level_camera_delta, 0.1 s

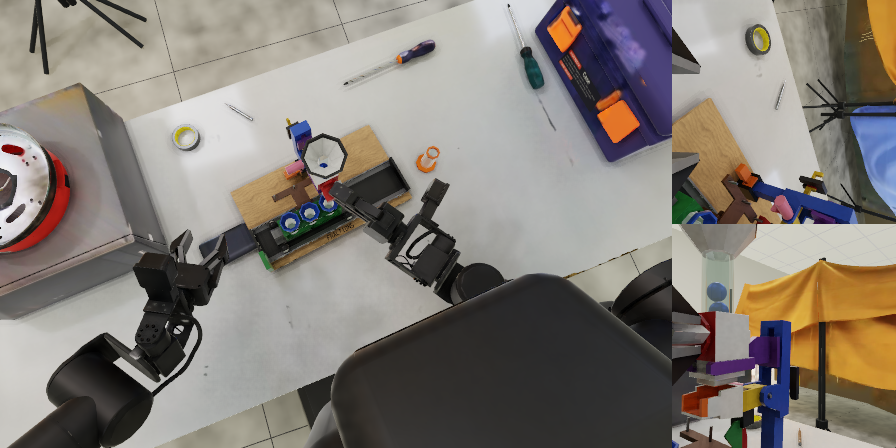R 5 681 188, -82 -7 57, -5 100 5, 17. L -242 703 105, 11 53 84, 99 0 -12, 57. Camera 893, 0 98 19, 100 0 0

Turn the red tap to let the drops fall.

R499502502480500530499 L500500500500500500501
